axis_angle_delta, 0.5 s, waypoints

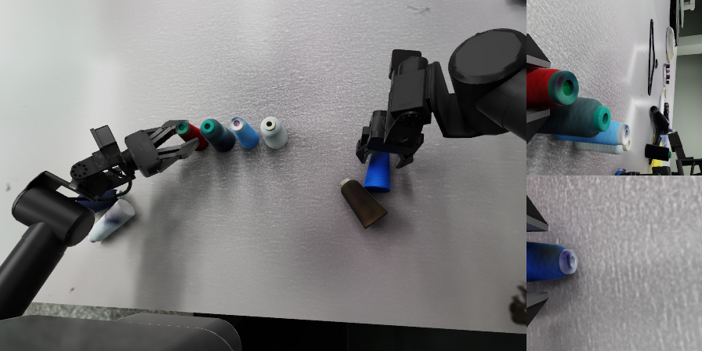R 287 -317 37, -25 5 -97, -17 -99 0, 58. L 342 78 62, 49 -80 -35, -85 -53 0, 39. Camera 150 -199 698, 16 17 -97, 1 -98 -17

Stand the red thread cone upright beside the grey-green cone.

right position: -0.4 0.1 -1.4; rotation: -0.26 0.95 0.18 0.3; gripper: 6.0
left position: 0.0 0.0 -0.2; rotation: -0.20 -0.34 -0.92 0.1; gripper: 0.0
